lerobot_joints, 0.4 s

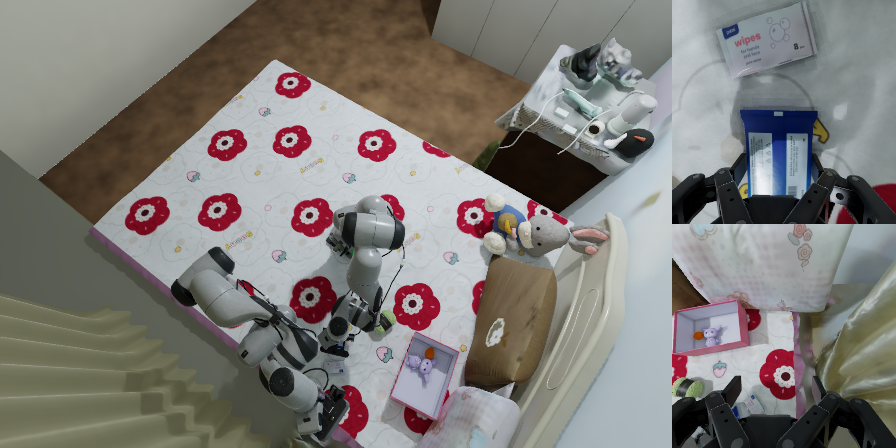R joints -6 -63 -5 -158 1 123 -9, 352 -359 432, 48 0 -88, -1 -100 -1, 90. L joints -41 20 -21 -143 21 159 -16, 189 -119 20, 0 0 -100, -91 -41 0, 80. Camera 296 -279 1729, -24 32 -91, 80 60 0
{"right_j1.pos": -6.2, "right_j2.pos": -62.7, "right_j3.pos": -5.1, "right_j4.pos": -158.2, "right_j5.pos": 0.7, "right_j6.pos": 123.3, "right_j7.pos": -9.5, "right_grip.pos": 100, "left_j1.pos": -41.1, "left_j2.pos": 19.8, "left_j3.pos": -21.5, "left_j4.pos": -142.6, "left_j5.pos": 21.2, "left_j6.pos": 159.2, "left_j7.pos": -16.0, "left_grip.pos": 90}

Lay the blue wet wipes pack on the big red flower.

{"right_j1.pos": -6.2, "right_j2.pos": -62.7, "right_j3.pos": -5.1, "right_j4.pos": -158.2, "right_j5.pos": 0.7, "right_j6.pos": 123.3, "right_j7.pos": -9.5, "right_grip.pos": 100, "left_j1.pos": -32.8, "left_j2.pos": 7.8, "left_j3.pos": -28.6, "left_j4.pos": -147.6, "left_j5.pos": 8.9, "left_j6.pos": 153.3, "left_j7.pos": -2.5, "left_grip.pos": 45}
